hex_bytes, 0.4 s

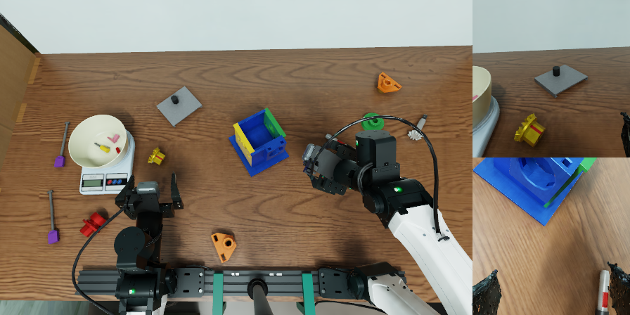R 177 650 220, -40 76 51, 38 -37 85, 70. L -230 630 173, -8 15 99, 99 9 6, 92. Camera 799, -4 94 34, 100 4 0

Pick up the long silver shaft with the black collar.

9B188F99AC3E5C9403416800800800800800800017
